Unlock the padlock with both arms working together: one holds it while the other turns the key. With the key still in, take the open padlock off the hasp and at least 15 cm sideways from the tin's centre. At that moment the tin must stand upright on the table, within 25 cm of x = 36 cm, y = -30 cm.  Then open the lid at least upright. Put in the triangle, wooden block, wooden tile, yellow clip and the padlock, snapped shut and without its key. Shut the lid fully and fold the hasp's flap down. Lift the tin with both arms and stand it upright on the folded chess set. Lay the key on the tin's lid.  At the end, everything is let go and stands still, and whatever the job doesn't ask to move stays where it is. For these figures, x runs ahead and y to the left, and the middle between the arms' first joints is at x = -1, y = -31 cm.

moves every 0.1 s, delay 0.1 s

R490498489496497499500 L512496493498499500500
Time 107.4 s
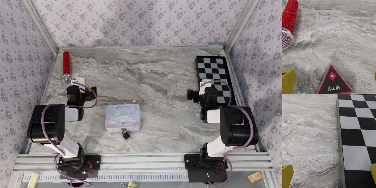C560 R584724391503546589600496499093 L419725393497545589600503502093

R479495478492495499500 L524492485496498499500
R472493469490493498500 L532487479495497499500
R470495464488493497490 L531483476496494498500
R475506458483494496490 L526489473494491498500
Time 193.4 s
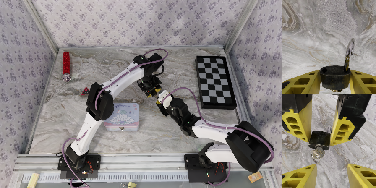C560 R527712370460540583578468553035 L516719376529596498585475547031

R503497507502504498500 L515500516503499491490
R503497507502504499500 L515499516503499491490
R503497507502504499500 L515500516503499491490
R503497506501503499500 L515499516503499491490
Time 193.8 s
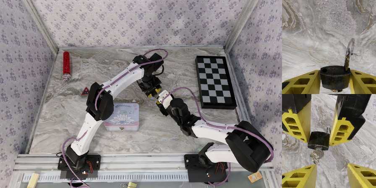C560 R527712370461540583578467553035 L516719376529596498585475547031

R502498505501503499500 L515500516503499491490
R502498505501503499500 L515499516503499491490
R503499505501503499500 L514499516503499491490
R502499505 L514499516504499491490
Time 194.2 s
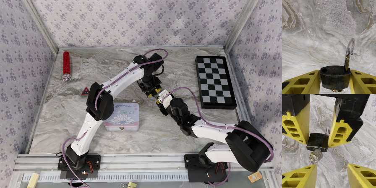C560 R527711370461539583578467552035 L516719376529596498585475547031

R502499504 L514499516504499491490
R502499504 L514500516503499491490
R502499504 L513500515503499492490
R502499504 L513500515503499492490
R502499504 L513500515503499492490
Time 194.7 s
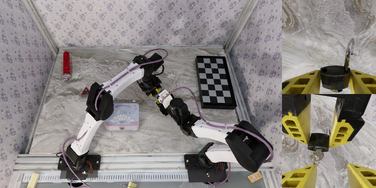C560 R527712370461539584579467552036 L517719376530595498584474547031

R502499504 L513500515503499492490
R501499503 L513500515503499492490
R501499502 L513500515503499492490
L512500514503499493490
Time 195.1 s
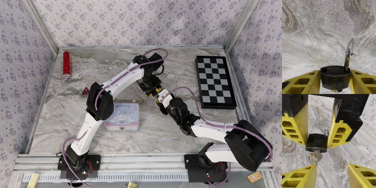C560 R528711371463539584579466551036 L517719376530595498584474547031

L510499512503499494490
L509497508503500495490
L508496506503500496490
L507496505502500497490
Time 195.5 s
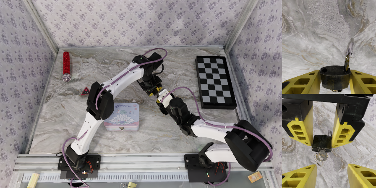C560 R528711371463539584579466550036 L518720379534594499583471548031

L506496505502500497490
L505496505502500497490
L504497504502500497490
L504498504502500498490
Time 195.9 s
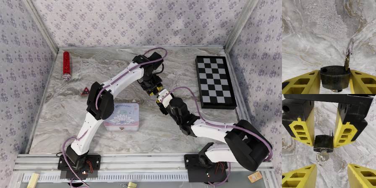C560 R528711371463539584579466550036 L519720379534594500582470548031

R496504502499501502507 L504498504502501498490
R492507504498502504507 L504498504
R492506504498502504500 L504497504
R491503504498502505500 L504498504
R492499505499502505500 L504498503
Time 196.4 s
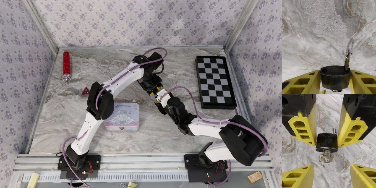C560 R526714373464540584580466550042 L519720379535594500582470548031

R492499505499502505500 L504498503
R493501505498501504500 L504498503
R493501505498501504500 L504498503
R493500506499501503500 L504498503
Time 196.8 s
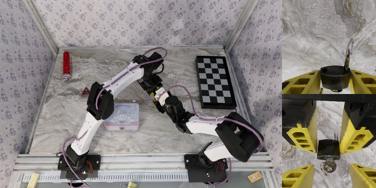C560 R524714375464540584581468549042 L519720379535594500582470548031

R495501504499500503500 L504498503
R497501502499500503500 L504498503
R499501500499500503500 L504498503
R498501499499500503500 L503498503
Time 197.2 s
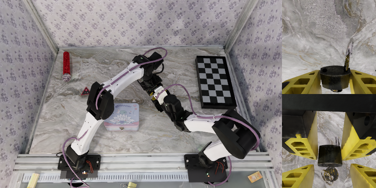C560 R523714376464539585581468549042 L519720379535594500582470548031

R498501499 L503498503
R499502498 L503498503
R499502499 L503498503
R499502498 L503498503
R499502498 L503498503
R499502498 L503498503
R499502498 L503498503
R499502499 L503498503
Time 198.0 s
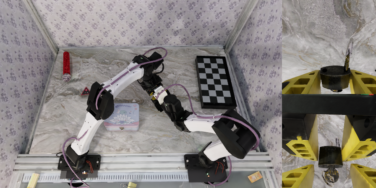C560 R523713376464539585581469549042 L519720379535594500582469548031

R500503499 L503498502
R500502499 L503499502
R499502498 L502499502
R499503498 L502499502
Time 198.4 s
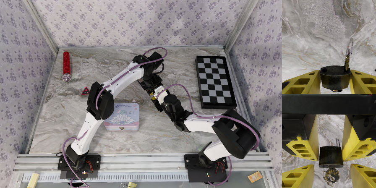C560 R523713377464539585582470549042 L519720379535594500582469548031

R499503498 L503499502
R499503498 L502499502
R499503498 L502499502
R499503498 L502499502
R499503498 L502499502
R499503498 L502499502
R500503498 L502499502
R500503499 L502499501
R500503499
R499503498
R499503498
R499503498
R499503498
R499503498
R500503498
R500503499
R500503498
R499503498
R499503498
R499503498
R500503499
R500503498
R500503498
R499503498
R500503498
R500503498
R499503498
R499503498
R500503498
R500503499
R500503498
R499503498
R499503498
R500503498
R500503499
R500503498
R499503498
R499503498
R500503498
R500503499
R500503498498499500495
R499503498499499500495
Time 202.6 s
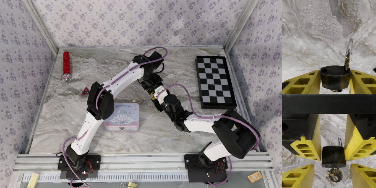C560 R523713377464539585582470548042 L520720380536593501582468547031

R499503498499499500490
R499503498499499500490
R500503498499499500490
R499503498499499500490
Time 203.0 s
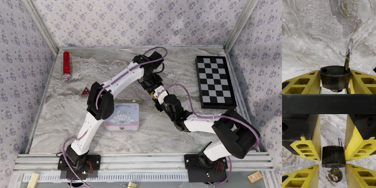C560 R523713377464539585582470548028 L520720380536593501582468547031

R500503498498499500490
R499503498498499500490
R499503498498499500491
R498503497498498500492
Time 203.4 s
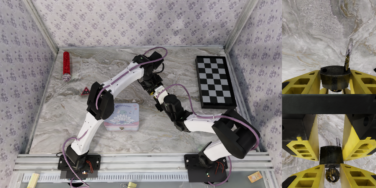C560 R523713377465538585583470548016 L520720380536593501582468547031

R499503498498498500495
R499503498498498500495
R498503497498498500505
R498503497
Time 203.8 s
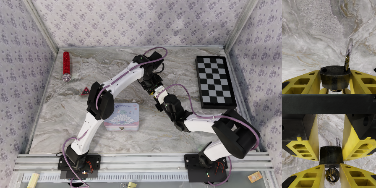C560 R523713377465538585583470548016 L520720380536593501582468547031

R498503497
R498503497
R498503497
R498503497
R498503497
R498503497
R498503498
R498503498
R498503498
R499503498
R499503498
R499503498
R499503498
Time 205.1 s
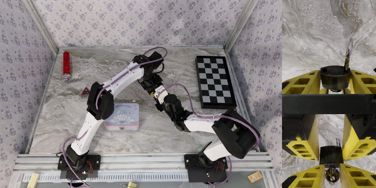C560 R523713377464538585583471548016 L520720380536593501582468547031

R499502498
R499502498
R500502498
R500502498
R500502498
R500502498
R500502498
R500502498
R500502499
R500502499
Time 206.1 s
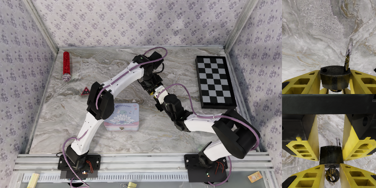C560 R523713377464539585583471548016 L520720380536593501582468547031

R500502498500500498500 L498500504501499500490
R501502497501500497500 L496499508502498500490
R501502496501500496500 L494499511504497501490
R502502496502500496500 L493499514505497501490
R503502495501500496500 L491500518506496502490
R503502494501500497500 L489499521507495502490
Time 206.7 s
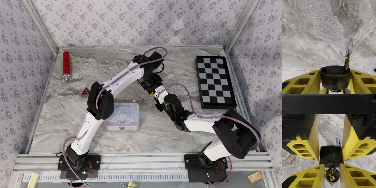C560 R523713377464539585583471548016 L520720380536593501582468547031

R504502493 L490499520507496502490
R504502493500500499500 L490499519506496502490
R505502492499500501500 L491499518506496502490
R505503491499500502500 L491500517506496502490
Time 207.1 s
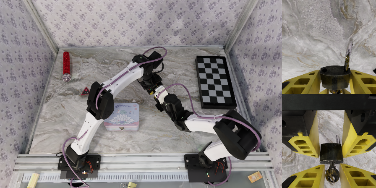C560 R524713376464540584582471549016 L519720380536593501582468547031

R506503489498500503500 L491499518506496502490
R506503489498500504500 L491500517506496502490
R506502489499500503500 L493499514505497502490
R508503490 L493500510504497502490
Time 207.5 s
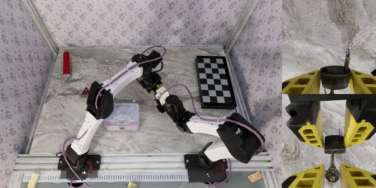C560 R524713374461541583582475551016 L519720383537593504581466548031

R510501493501503501500 L490501506502498504490
R510500496502503500500 L489502504501498504490
R509499499502504500500 L488502503501498505490
R508499500503504500500 L488502503501497505490
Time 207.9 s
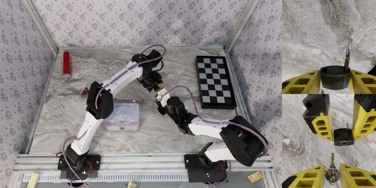C560 R524714371459542581582477553016 L520719384538592506580464547031

R508499501503504500500 L488502503501497505490
R508499501503504500500 L488503503501497505490
R508499501503505500500 L488503503501498505490
R508498502503505500500 L488503502500498505490
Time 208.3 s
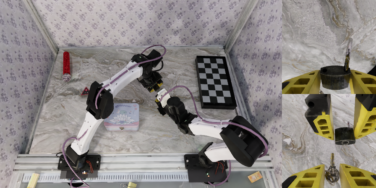C560 R524714371459542581581477554016 L520719385538592507580463547031

R509498502503505500500 L488503502500498505490
R509498502503505499500 L488503502500498505490
R509498502503505499500 L488503502500498505490
R509498502503505499500 L488503502500498505490
R508497502504505500500 L488503502500497505490
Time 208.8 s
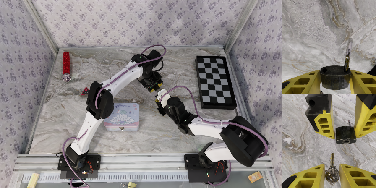C560 R524715371459543580581478554016 L520719385538592507580463547031

R508497503504505500500 L489502501500498504490
R508497502504505500500 L490502500499498504490
R508496503504505500500 L492502498499499503490
R508497503504505500500 L492502498499499503490
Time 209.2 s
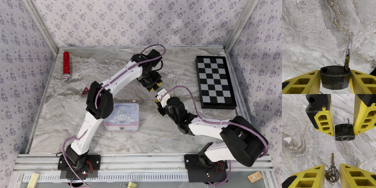C560 R524715371459543580581478554016 L519719386537593508580464547031

R508496503504505500500 L492502498499499503490
R508496503504505500500 L493502497499499503490
R508496503504505500500 L492502497499499503490
R508496503504505500500 L493502497499499503490
R508496503504505500500 L493502497499499503490
R507496502504504500500 L493502497499499503490
R506495503504504501500 L493502497499499503490
R504493504504503501500 L493502497499499503490
R502492505504503502500 L493502497498499503490
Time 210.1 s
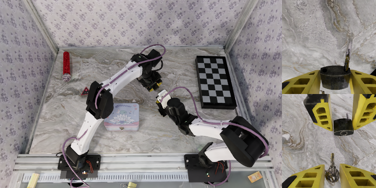C560 R526716370460544581582477553016 L519719386536593509580464547031

R502492505504503502500 L494502496498499502490
R502492505504503502500 L495501497
R502492504504503501500 L496501498
R502492504504502501500 L496501498
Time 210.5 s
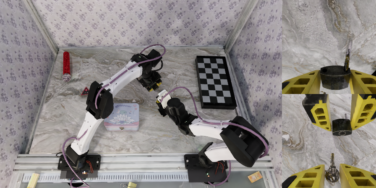C560 R526716370461544581582477552016 L518719386536593509581465547031

R502493504504502501500 L496501497
R504505506498503505500 L498487501503499494490
R505517507492504508500 L500474504508499488490
R505528507488504510500 L503458508513498481490
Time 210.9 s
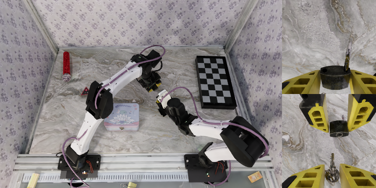C560 R526716371461543581583478552016 L517721385535593508581466548031

R505536507485504511500 L511439516519498474490
R502535505487502511500 L517431519522499470490
R500530504490501510500 L520433519521500469490
R498524503495500508500 L520438517520501469490
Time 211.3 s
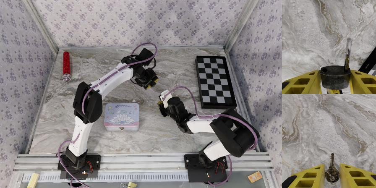C560 R529726372462552576586490550016 L515712387545587520574451546031

R497519504498500507500 L520439517520502470490
R497510504500500505500 L520436516520502469490
R499505504501500504500 L520431516522502468490
R501505501 L519427514523502468490
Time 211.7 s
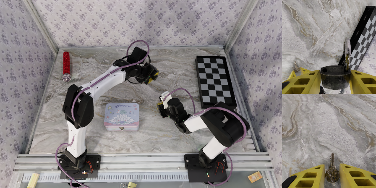C560 R528732373459553574587498550016 L518701392564569535558428538031

R502505501 L518424513523502468490
R502505501 L517421513524503468490
R502505502 L515420512525503468490
R502506502 L513421510525503469490
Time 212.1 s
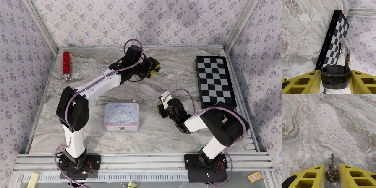C560 R528732373458552574587499550016 L521690397576547546539412527031

R502506502 L511424507524503471490
R503505502 L509430503521503474490
R503506501 L506434500520504477490
R503506501 L505440498519504479490
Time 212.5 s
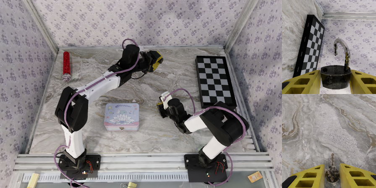C560 R528732373458552574587499550016 L525679402582525552520403514031

R503505501 L503445497517504481490
R503506501 L503451496516504483490
R503506502 L502459494514504486490
R503505502 L502463494514504487490
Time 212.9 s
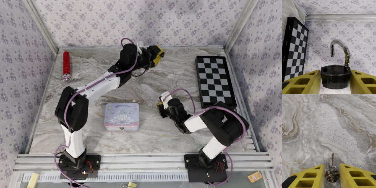C560 R528732373458552574587499550016 L526670404583509555508400505031

R503506501 L502467495514504487490
R503506501 L502468495514504486490
R503505502 L502472495515503486490
R503505502 L502479495515503486490
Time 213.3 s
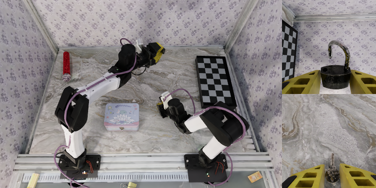C560 R528732373458552574587499550016 L526665404584498555499400498031

R503505502 L502485496515503487490
R502505501 L503488496515503487490
R502505502 L502489496514503487490
R502505501 L502488495515503487490
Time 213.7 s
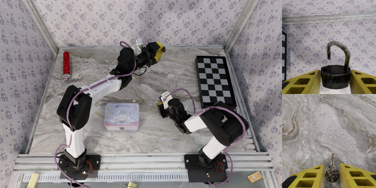C560 R528732373458552574587499550016 L527663405583486554490401490031

R502505501 L501486494515503486490
R502505501 L500487493515502486490
R502505501 L499488492515502487490
R502505500 L499488492515502487490
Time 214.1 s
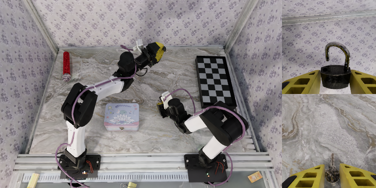C560 R528732373458551575587499550016 L527663405581475552481403482031

R502505500 L500488491515502487490
R501505498 L499489491515502487490
R501505498 L499489491515502487490
R501505498 L498487490515501486490
